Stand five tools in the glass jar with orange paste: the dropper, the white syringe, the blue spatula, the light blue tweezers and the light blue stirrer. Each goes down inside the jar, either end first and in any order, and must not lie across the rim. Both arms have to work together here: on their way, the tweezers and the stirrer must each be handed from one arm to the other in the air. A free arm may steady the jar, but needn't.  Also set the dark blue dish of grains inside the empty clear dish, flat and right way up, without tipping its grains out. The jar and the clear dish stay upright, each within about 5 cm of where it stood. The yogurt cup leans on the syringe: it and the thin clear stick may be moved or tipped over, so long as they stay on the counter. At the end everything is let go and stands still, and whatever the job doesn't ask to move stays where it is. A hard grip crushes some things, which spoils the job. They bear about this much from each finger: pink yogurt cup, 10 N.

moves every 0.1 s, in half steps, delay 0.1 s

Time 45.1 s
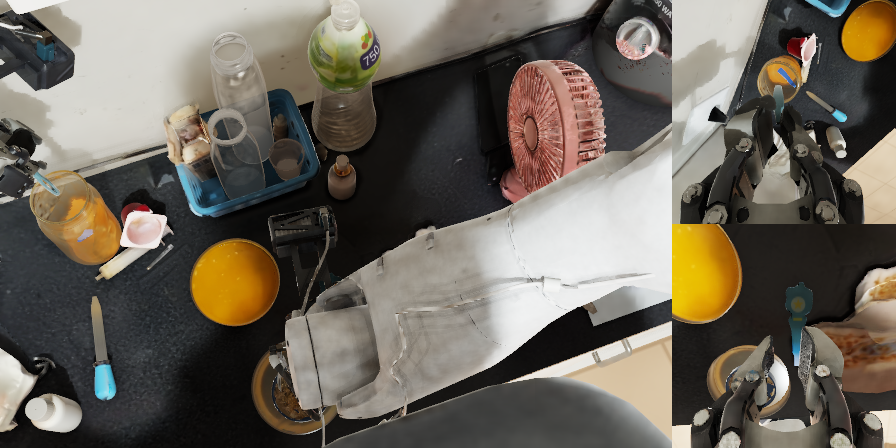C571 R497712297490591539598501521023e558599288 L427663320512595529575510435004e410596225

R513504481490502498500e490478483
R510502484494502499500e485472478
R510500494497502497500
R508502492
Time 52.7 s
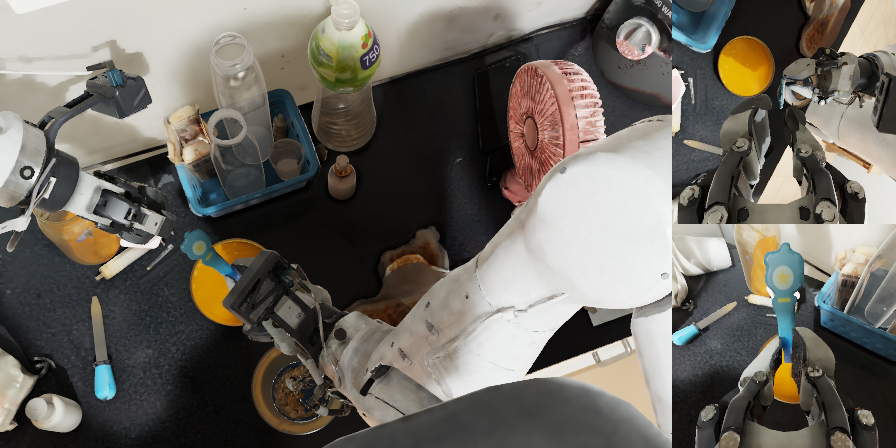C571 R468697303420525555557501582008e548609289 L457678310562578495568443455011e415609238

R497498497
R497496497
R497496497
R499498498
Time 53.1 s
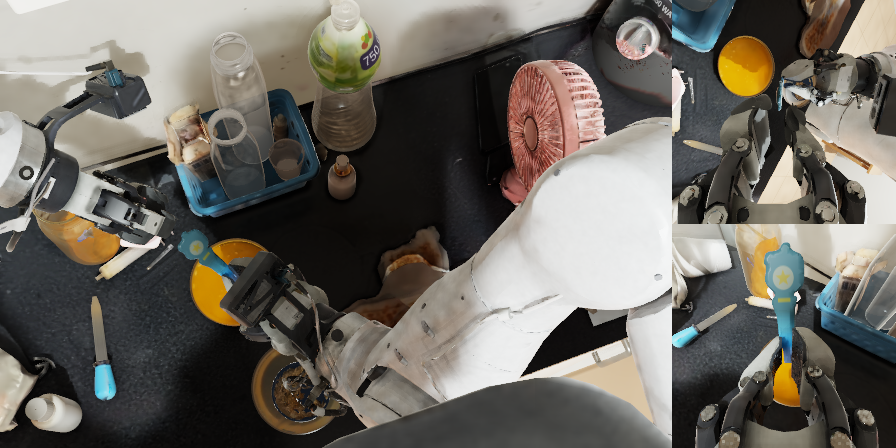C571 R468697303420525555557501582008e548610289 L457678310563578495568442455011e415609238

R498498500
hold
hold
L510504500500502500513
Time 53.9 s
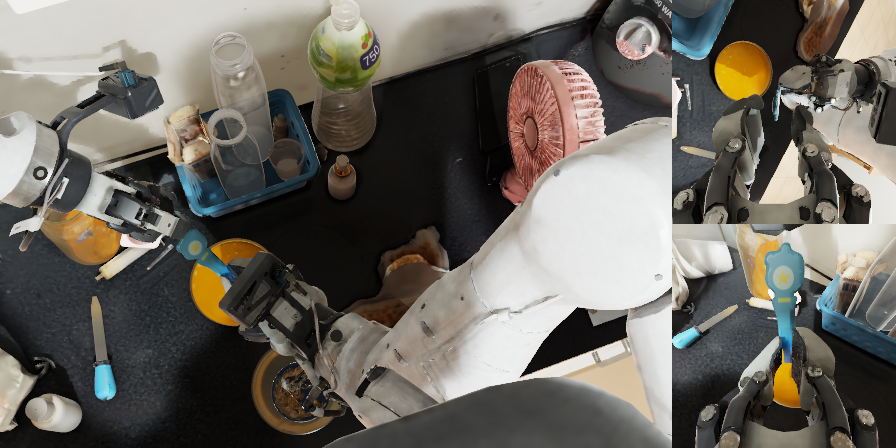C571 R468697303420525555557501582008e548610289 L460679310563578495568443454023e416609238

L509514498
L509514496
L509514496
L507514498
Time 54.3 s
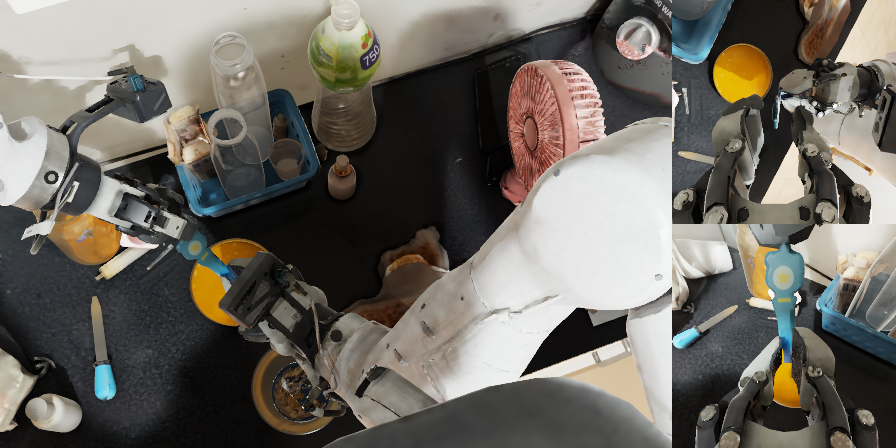C571 R468697303420525555557501582008e548610289 L461681310563578496568443454023e416609239

L507514498e511496507
L503510497e509494504
L499504498
hold
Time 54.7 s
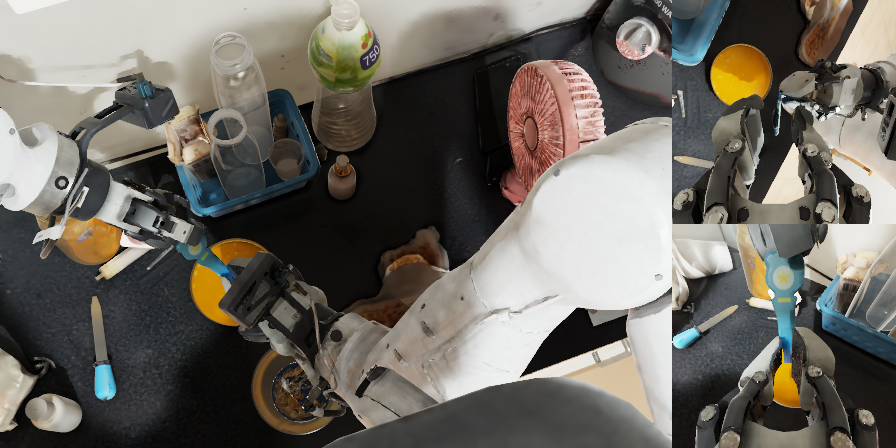C571 R468697303420525555557501582008e548610289 L462683310563578495568442454023e417609239

hold
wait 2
L500500500500500500476
L500500500500500500476
L500500500500500500488
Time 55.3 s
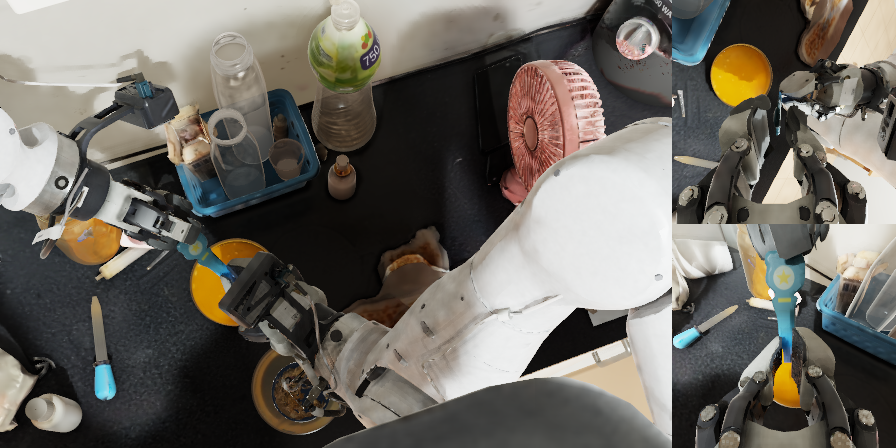C571 R468697303420525555557501582008e548610289 L462683310563578495568443454009e417609239

L500500500500500500495
L500500500500500500495
L500500500500500500495
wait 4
R502502500500500500525
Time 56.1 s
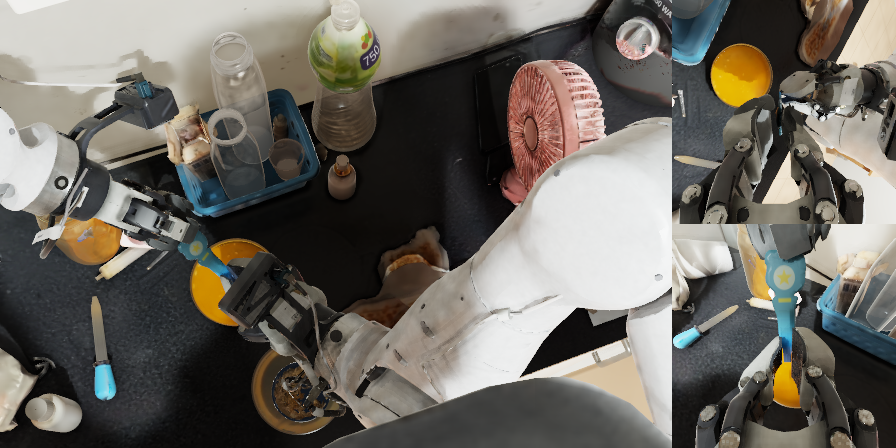C571 R467697303420524555557501582008e548610289 L462683310563578495568443454006e417609239

R502502500500500500525
R500500500500500500518
hold
hold
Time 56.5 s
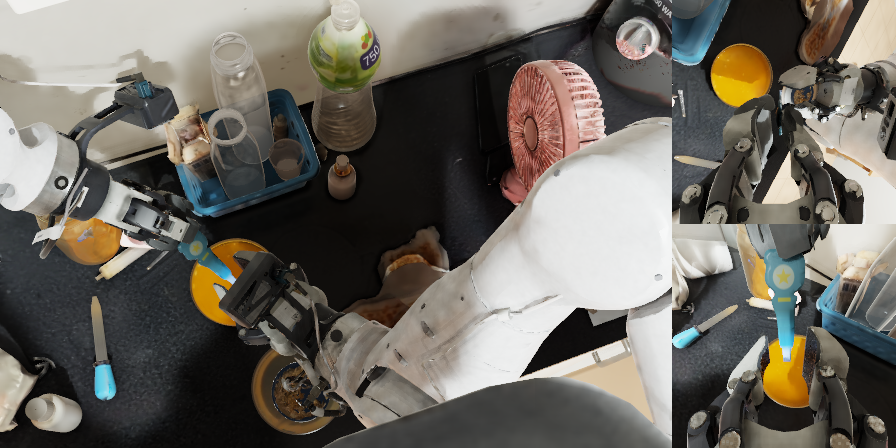C571 R468697303420525555557501582032e548610289 L462683310563578495568443454006e417609239

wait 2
R518494486 L493486504
R537488474 L483472510503500503495
R535492476487506495500 L476466515513500514495
R522498485473510491500 L474466512521500522495
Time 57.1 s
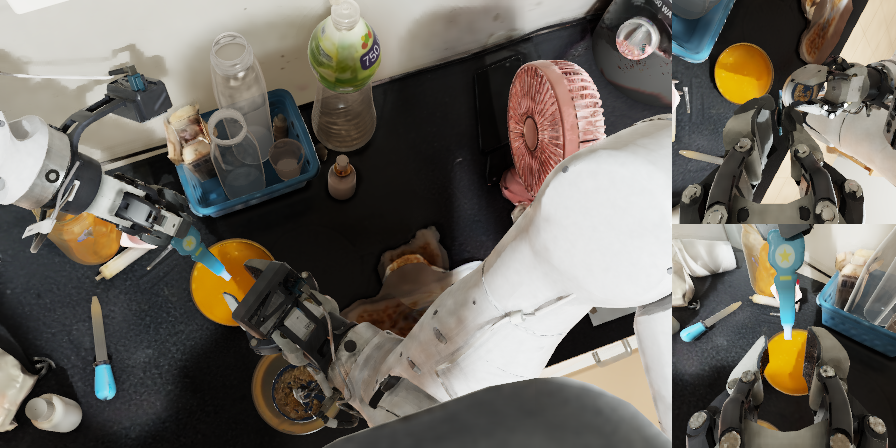C571 R472696300421526555558502582033e550608289 L460680311561580497569445453006e417607238

R503494486469512492500 L469462507524502527495
R499496487467514492500 L462460503522502526495
R488498483469512492500 L452454503520502526495
R483500484471512493500 L444454503519502525495
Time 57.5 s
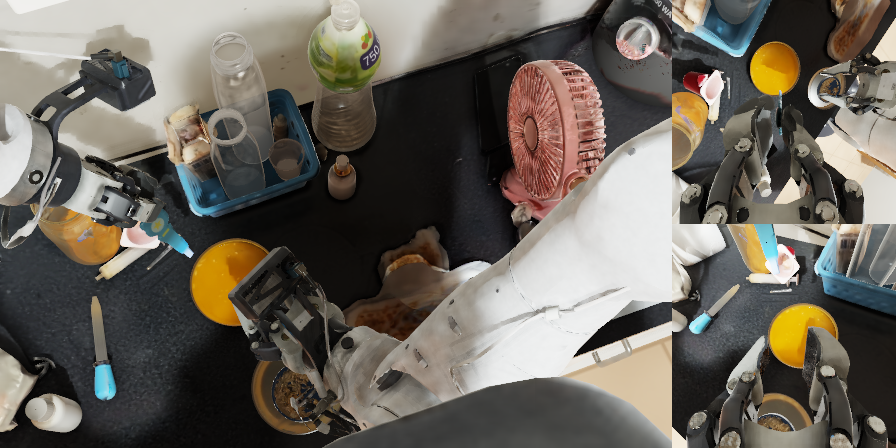C571 R474697297429545554566515574033e555603289 L453673313545589510577467445006e416597232

R486498490481508495500 L462466503513502515495
R478502490483508496500 L462470503511502515495e487490476
R469512484479510495500 L447466506514502520495e484490473
R466510479480508497500 L453462507513502515495
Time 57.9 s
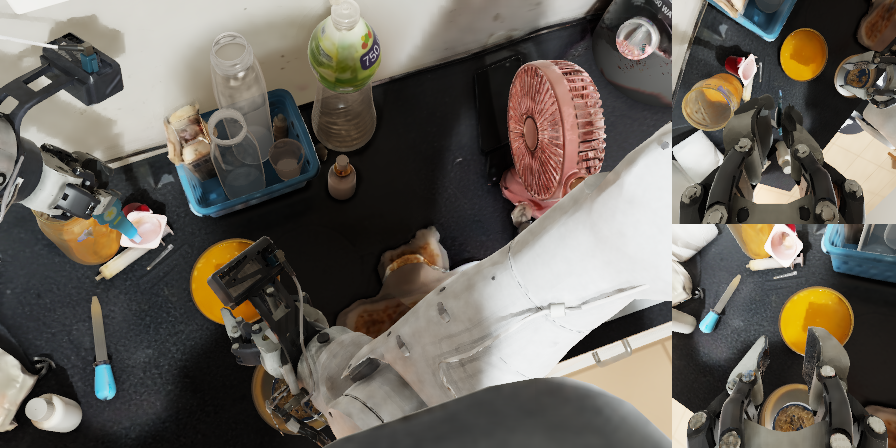C571 R470699294435557551572524565033e556602289 L443666313532593518579485441006e415592226

R456516479480508497500 L453472513513502514495
R441522479481510495500 L448482520515500516495
R433522478480510497500 L443484521514498518495
R435522472478510497500 L458492521511498513495
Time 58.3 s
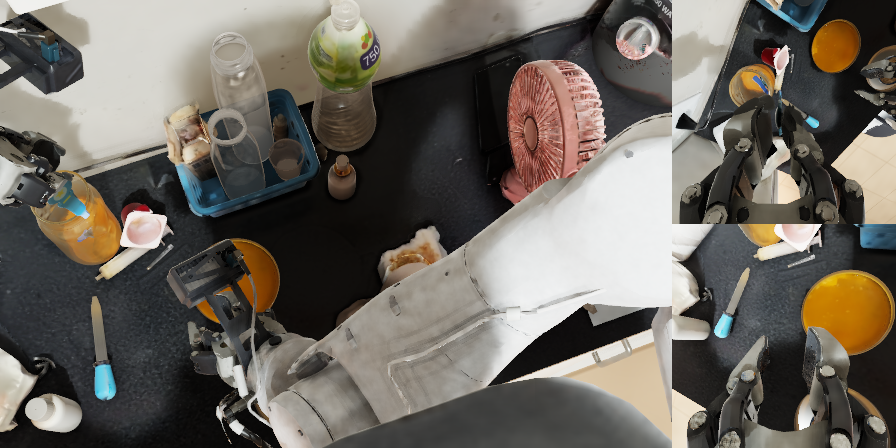C571 R460702290440566546577531556033e550606288 L433661316521594527579500439006e413590223

R436522468477512494500 L470502521510498509495
R443516472481510493500 L477508519506498508495
R446516466479510493500 L487508509
R449518463477510492500 L495504503e494508501
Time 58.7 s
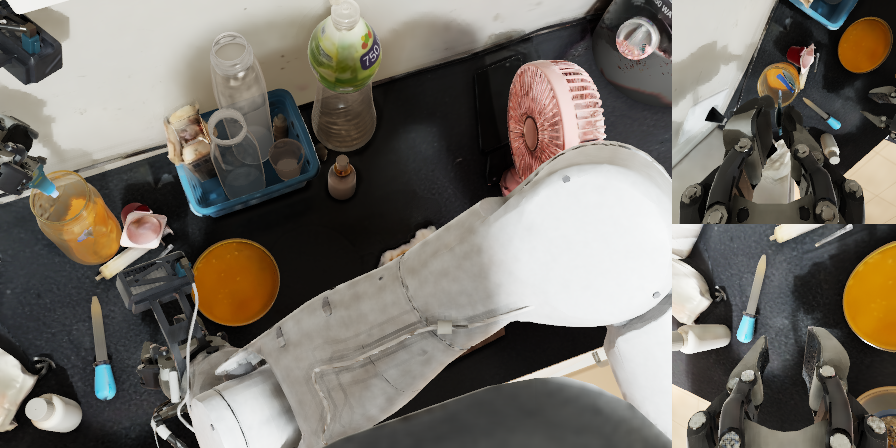C571 R449707285447575540583535544033e541612286 L427661320514593533579509440006e413590222

R452516461479510495500e467540492 Le492508498
R474508481488506497500e484530498
R480508481490504498500
R480510481491504496500
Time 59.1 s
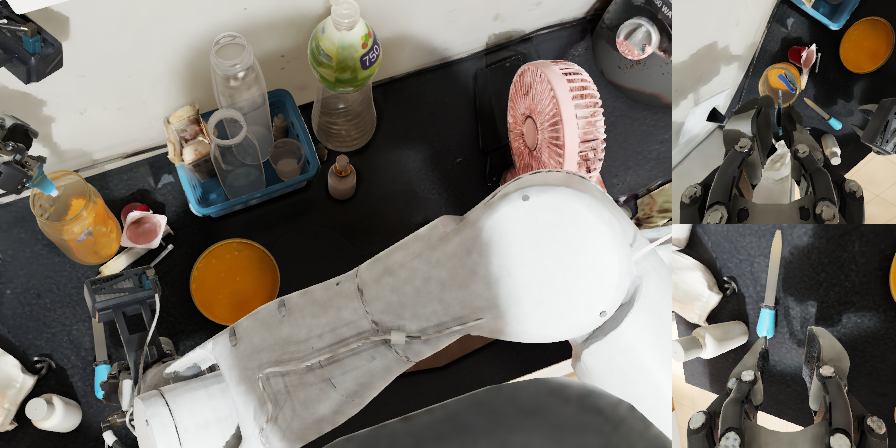C571 R441709279452581533586537535033e535618285 L427661321514593533579509440006e413591223

R477510478491504496500
R481508483493504496500
R485506486492502498500
R489504487494502499500
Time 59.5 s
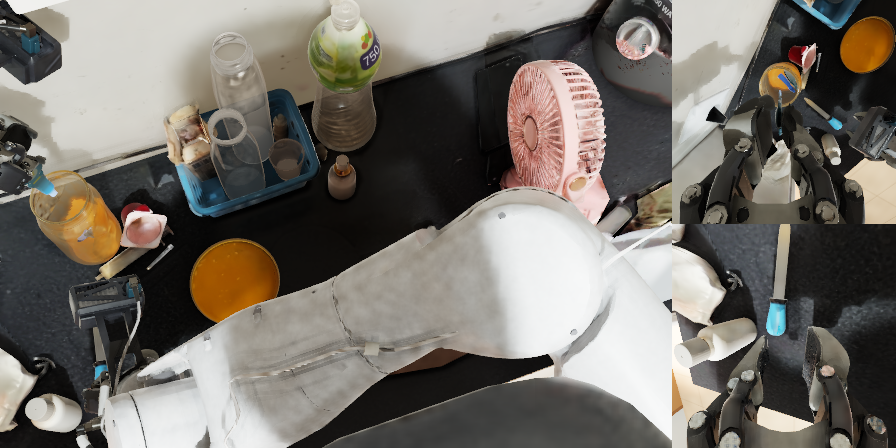C571 R437711275455584530588536531033e531620282 L427662321514593533580509440006e413591223

R492504492496502499500
R492504490494502499500
R492506490495502497500
R490504489497502497500
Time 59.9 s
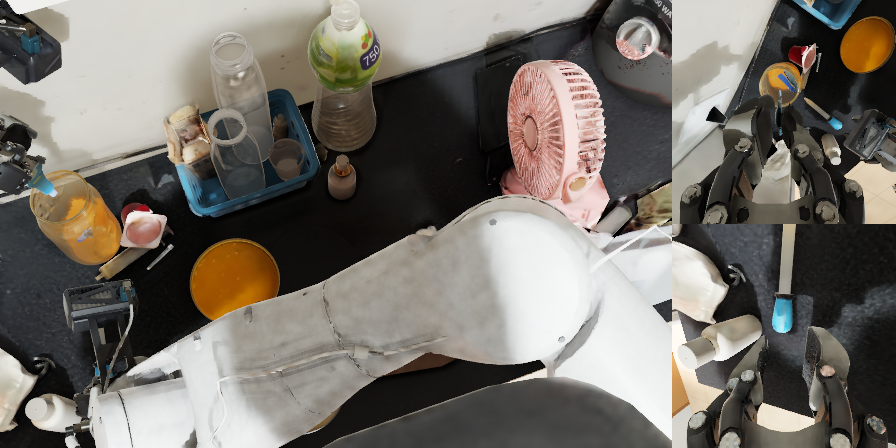C571 R436712274456586527589536528033e530621282 L427662321514593533580509440006e413591223

R494502492
hold
hold
hold
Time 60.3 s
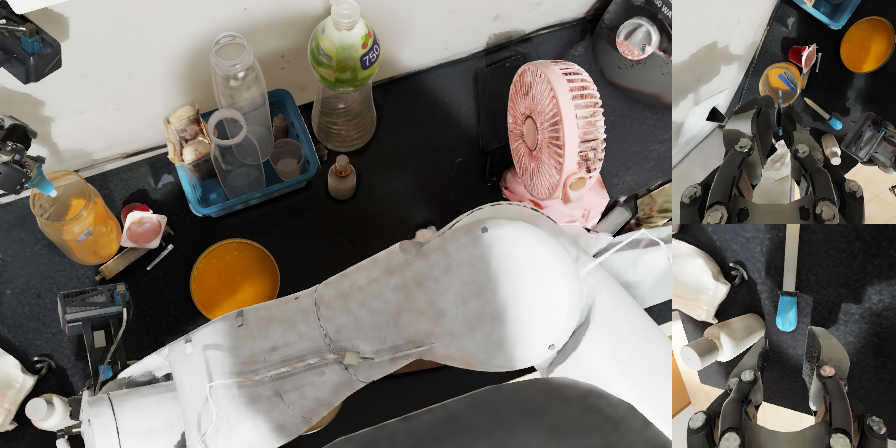C571 R435712273457586527589536527033e528622281 L427662321514593533580509440006e413591223

hold
R495514497 L501530502
R489526495 L502560507
R491528494 L506564501
R487530501 L506560499
R484536506 L505558503e487530511
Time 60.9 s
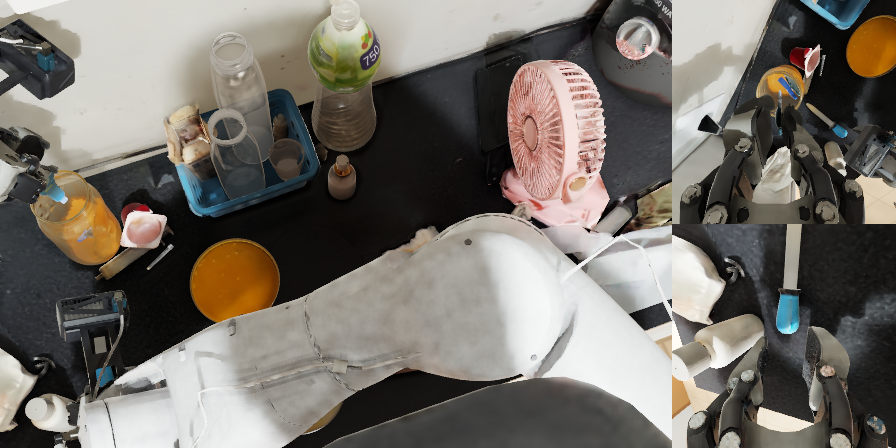C571 R433716272457587526589536527033e527625279 L426671322513593533580510441006e412594225

R490526506e496532501 L504542499e488524505
R495518503e501528504 L508534500
R493516502 L507534504
R495512503 L504532501
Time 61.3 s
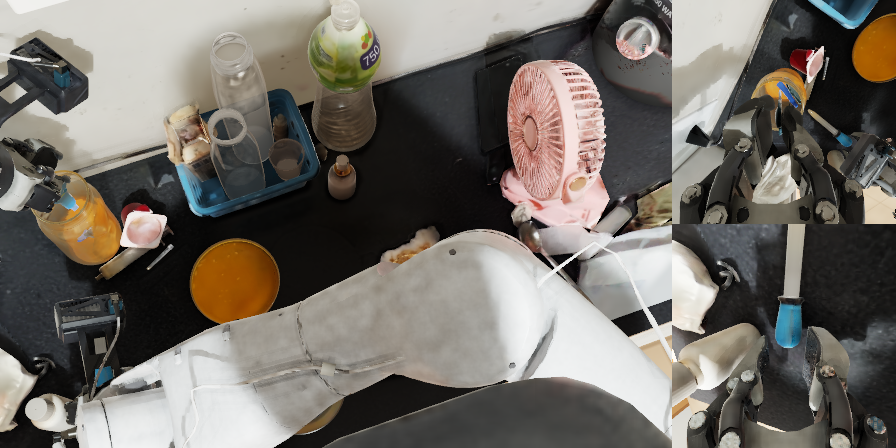C571 R431721273457586526589536527033e525630279 L427679323513593533580510441006e410598227

R500506502 L504528499
L504524501
L504524501
L502520500
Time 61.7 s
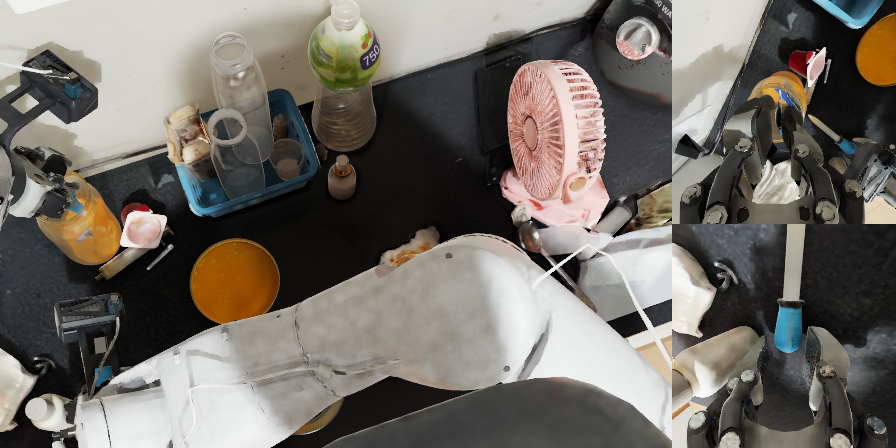C571 R430722273457587526589536527033e525632278 L427684323514593533580510440006e410600228

Re507512506 L502516500
Re506514508 L502514500
L502514500
L502514500
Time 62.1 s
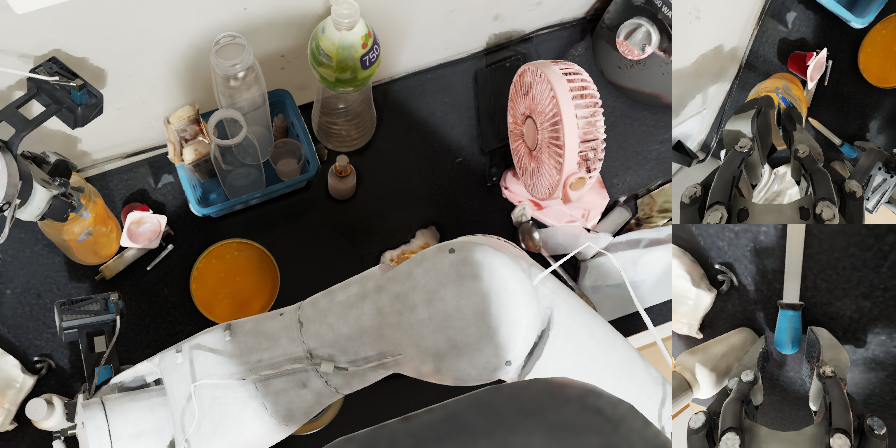C571 R430722273457586526589536527033e525633279 L427687323514593533580509440006e410601229

L502512500
L502506500e494508499
Le495506497
hold
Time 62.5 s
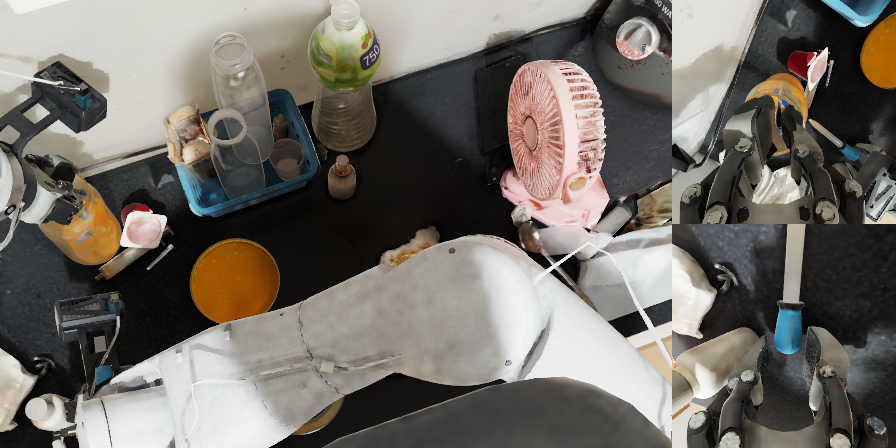C571 R430722273457586527589536527033e525633279 L427689323513594533580510440006e410603229

hold
hold
R500500500498500500478 L500500500502500499514
R500500500498500500478 L500500500502500499507
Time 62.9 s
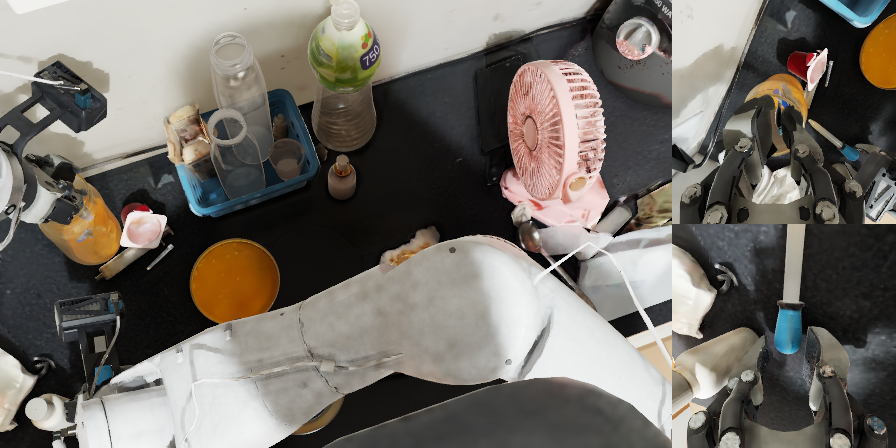C571 R430722273457587526589536527029e525633279 L428689323514593533580510440007e410603229

R498500501500500500486
R497498503502500500493
R500498500500500500494
R500500500500500500494
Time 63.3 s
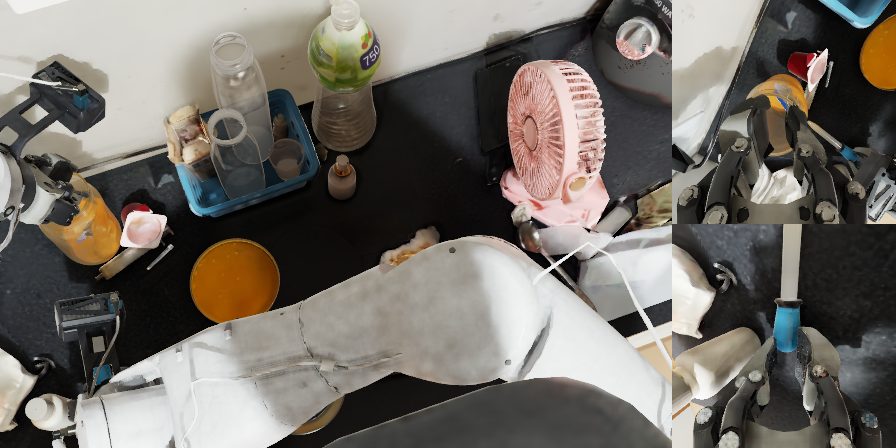C571 R430722273457587526589536527017e526633279 L427689323514593534580509440012e409603229

R500500500500500500504
R506478501
R510456502
R505460505492512508500 L499480498
R501476504482524514500 L499458496
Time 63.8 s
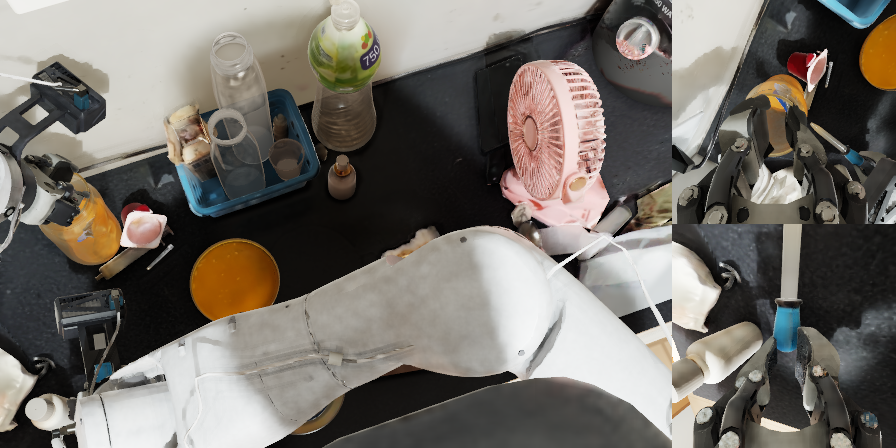C571 R431718273457587526590537525017e527631281 L427689323514593534580509440012e409603228

R501486504478528513500 L498444493511498497500
R501484502478530513500 L496444491523494491500
R501480504478530515500 L491458479529492491500
R501478506478528515500 L491470471533494492500
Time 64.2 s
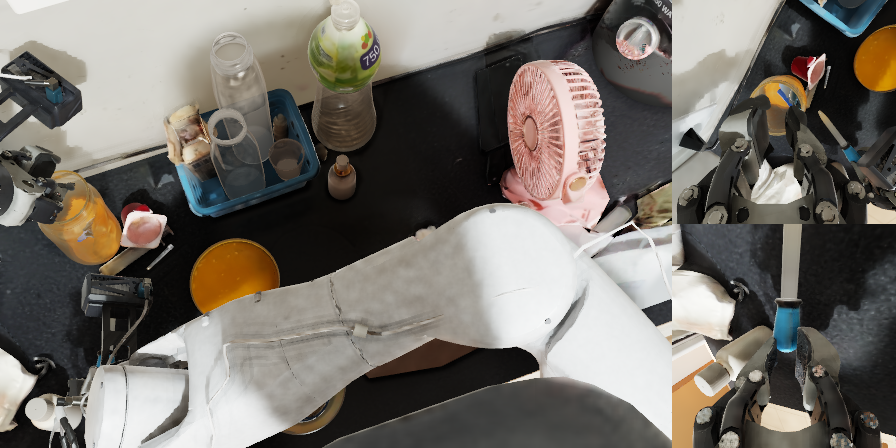C571 R432714274454586522588547500017e532633285 L426679322516588544582513444012e405601219

R502474511480528516500 L487484460532494494500e446530400
R502470511480528516500 L484490455532494495500e451542399
R503466513478528515500 L485496453533494498500
R502460517478528515500 L481500450533494500500
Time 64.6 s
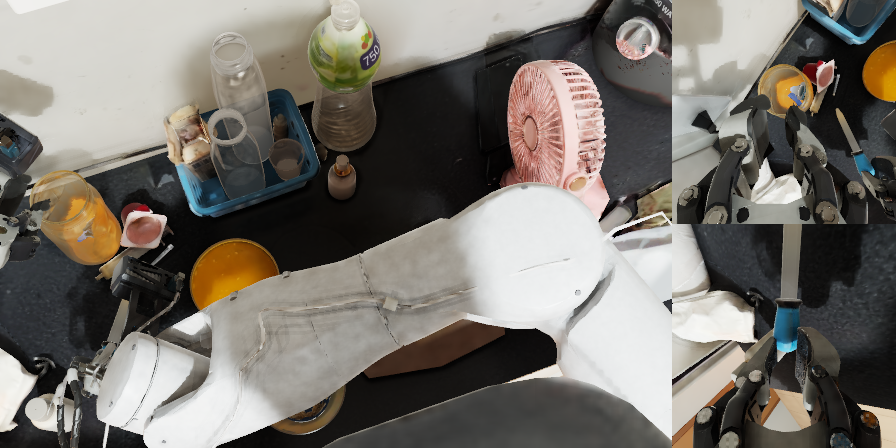C571 R432709277449584519580554475017e538636289 L422675315515574566585524453012e395606200

R501456523478528515500 L478506445531496501500
R500452525478528515500 L474508446532496506500
R501446529480528516500 L470512445531494508500
R501440531479528518500 L471516443531494510500
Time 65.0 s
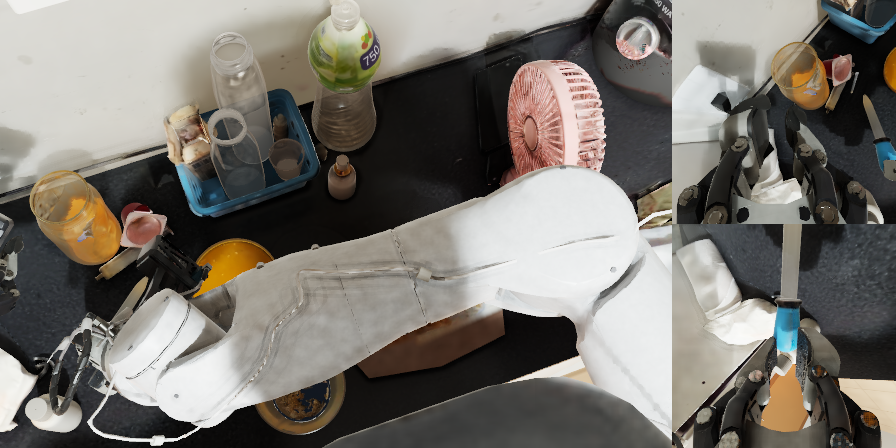C571 R433700281444581517566556451017e545637292 L416675305510556582585539464012e391618179

R500436535479526518500 L470520447526496512500
R499434537480524516500 L469524449521498513500
R500452527487516511500 L478520464515498508500
R497452528487516511500 L489526470505498512500
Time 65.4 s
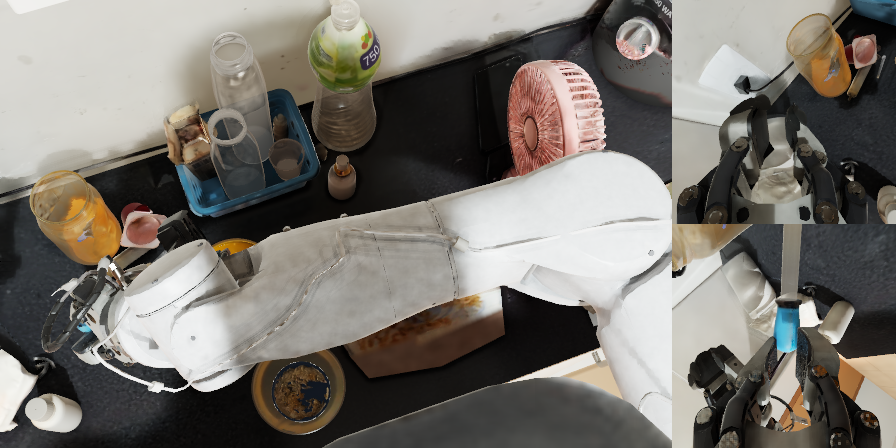C571 R433688288438577516550554432017e550637295 L409678295503540592580553474012e394631162

R496444532485518513500 L492530473503500521500
R497442536486516513500 L492534475500500518500
R496442540486516513500 L504538483492500515500e497488505
R493438544485518513500 L515540491486502517500
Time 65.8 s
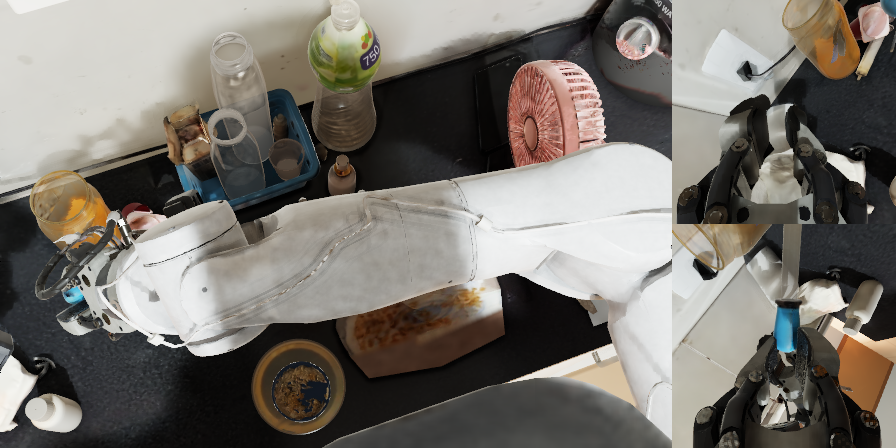C571 R433678293434574515538550422017e554636296 L407684291497538592573564476012e395634158

R492440541486516513500 L522538495484504517500
R490440543484516515500 L525538498482502514500
R487442546482518516500 L533542502478502515500
R488450542486516515500 L533536502479504511500
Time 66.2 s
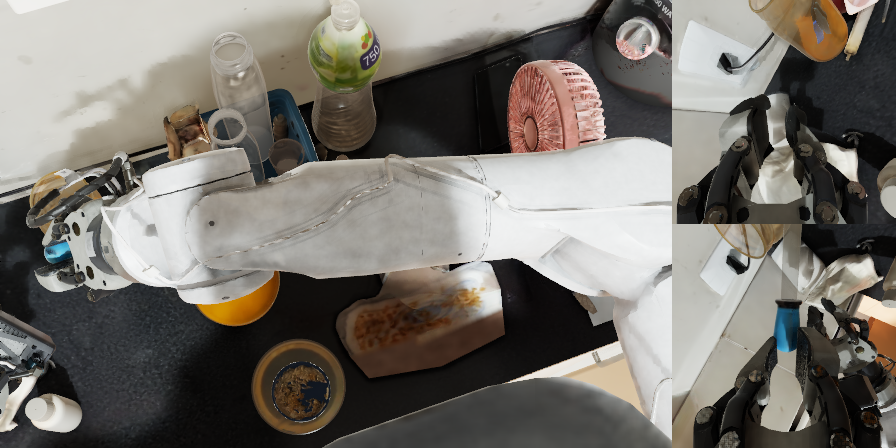C571 R431667301429569514524543413017e555635297 L411691290493548587565569467012e393629165

R486456542482518516500 L540542504477504511500
R480458547477520519500 L546552505470504513500
R478468546475522519500 L558556506468506515500
R481480536477520517500 L551548508472504512500
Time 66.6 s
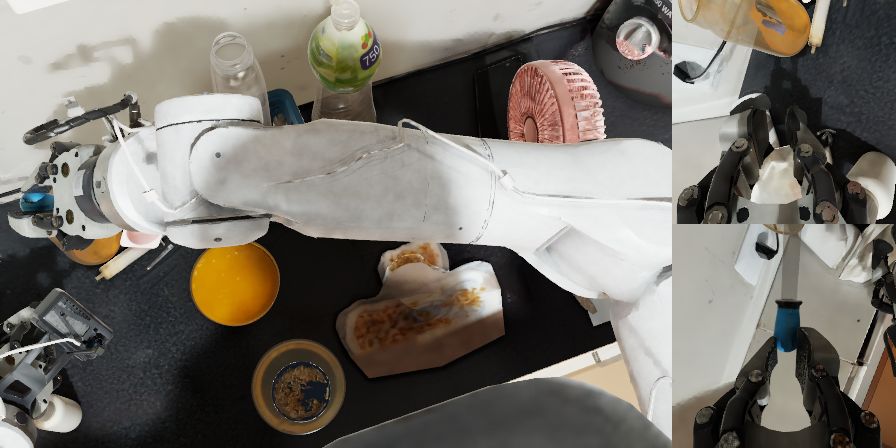C571 R427658310423562515508532406017e555636296 L419700291490563577558566453012e390622182

R486490523485514511500 L535534507480504507500
R488496524481516510500e485538492 L525526506484502506500
R483496527478520515500e482546489 L521526505484502506500
R487500518483514512500 L517518504488502505500
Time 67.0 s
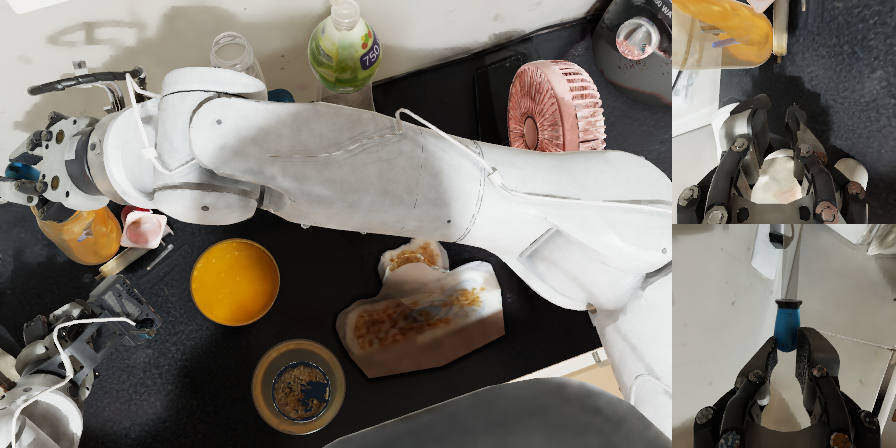C571 R424656316419557517493520402017e552641295 L427707292488573567554562443012e391617198

R492504517484512508500 L505508503
R491500520483516510500 Le498510500
R491504520484514508500 Le497510495
R494502509490508506500e486526490
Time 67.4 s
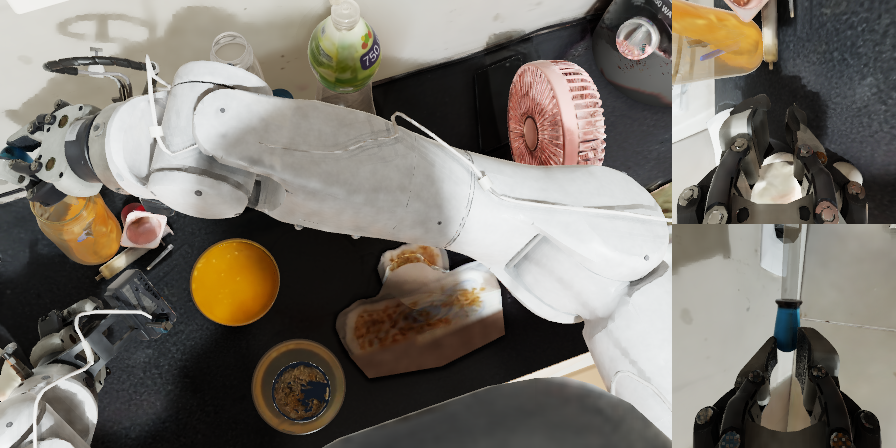C571 R422656320417553519482507402017e551646294 L428709292487575565552561440012e392617203

R495500511491508504500e488526491
R494504509488508505500
R495504511488510505500
R495504511488510505500
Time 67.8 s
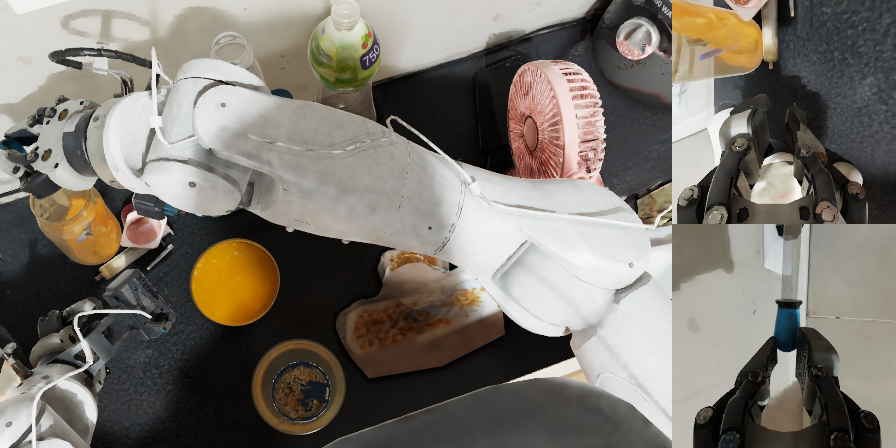C571 R421657322417552520476500403017e548649293 L428709292487575565553561440012e392618202

R495502511490510506500
R496502509493506504500
R497502503
Re495510495
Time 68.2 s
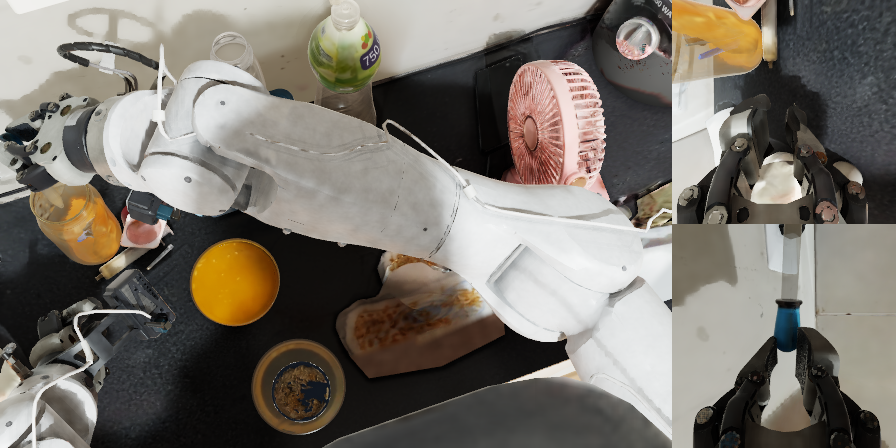C571 R421657324416550522471493404017e548651292 L428709292487575564553560440012e392618202

Re495510495
hold
hold
hold
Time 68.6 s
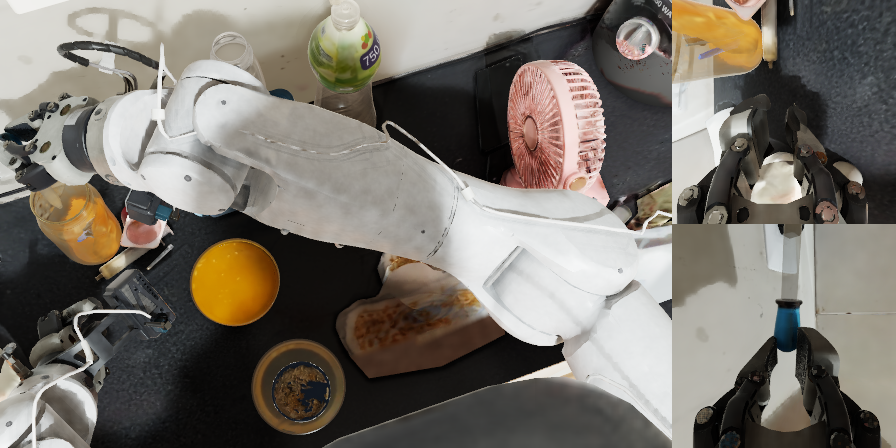C571 R420657324416550521471493404017e547653291 L428709292487575564553560440012e392618202

R502530500
R502560500
R502566500
R502560500
R502558500
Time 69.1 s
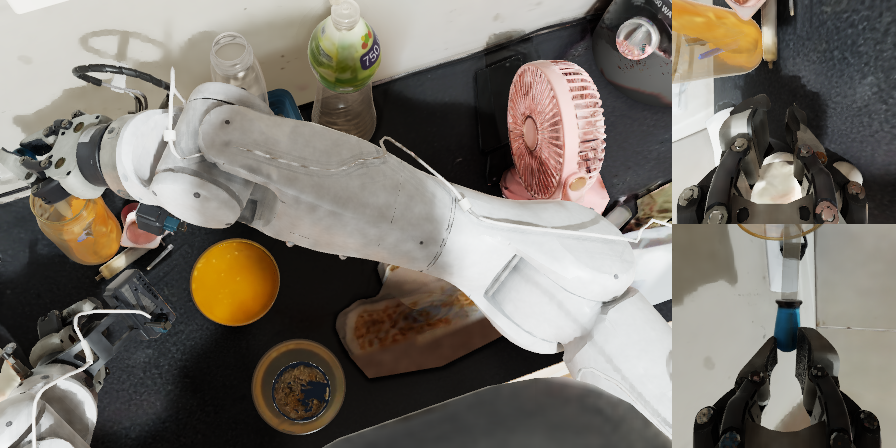C571 R420667324416549522471493404017e548657290 L428709292487575564553560440012e392618202

R504542501
R502536500
R500534502
R502536500
